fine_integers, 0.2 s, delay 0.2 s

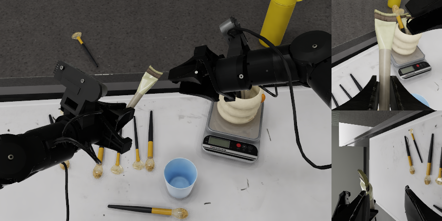R 384 -48 289, 28 85 -46, 5 -49 -87, 38. L 331 54 271, 64 -60 -48, -65 -75 8, 11. Camera 8 -8 717, 59 -2 -81, -4 -100 0
38440,-4813,28907,-20551,1214,-3219,3754,33118,5399,27086,22584,-7853,12943,1101

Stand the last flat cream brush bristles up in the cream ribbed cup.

37211,-3664,29049,-20122,1032,-2178,3780,32954,4650,25570,22694,-7642,12318,0
